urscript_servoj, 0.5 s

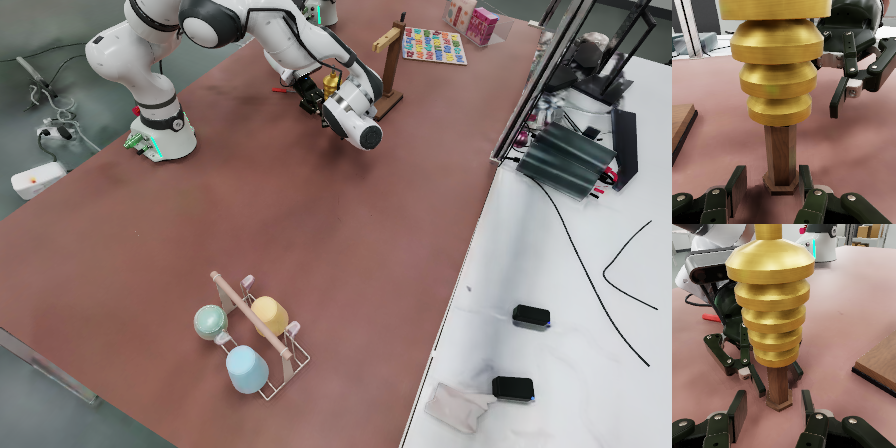R joints -3 45 24 -106 42 109 -141, 413 -161 61, -62 66 -43, 73 68 0, 50. L joints -50 57 -28 -103 126 108 -145, 364 -109 17, 90 -29 -34, -31 -95 -1, 50. Camera 848 -1136 859, -22 56 -80, 89 45 7
servoj([-0.0490, 0.7859, 0.4140, -1.8432, 0.7334, 1.9079, -2.4689]) # right
rq_move(113) # right
servoj([-0.8806, 0.9925, -0.4877, -1.7907, 2.2024, 1.8778, -2.5367]) # left
rq_move(112) # left

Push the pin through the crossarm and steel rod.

rq_move(112) # right
servoj([-0.8786, 0.9767, -0.4942, -1.7830, 2.2044, 1.8764, -2.5317]) # left
rq_move(113) # left
